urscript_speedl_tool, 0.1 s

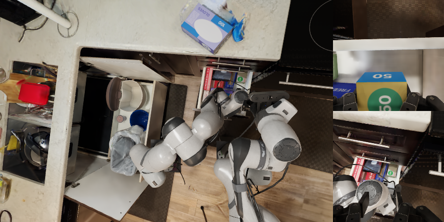R 203 844 46, -1 89 46, 100 0 3, 49. L 184 1291 67, 7 100 2, -17 3 -98, 64. Camera 1775, -24 97 -1, 97 24 0

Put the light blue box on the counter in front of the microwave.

speedl(in_tool([0.000, 0.000, 0.000, 0.00, 0.00, 0.00]), a=5) # right
rq_move(112) # right
speedl(in_tool([-0.088, 0.010, -0.113, -0.03, -0.01, 0.05]), a=5) # left
rq_move(184) # left
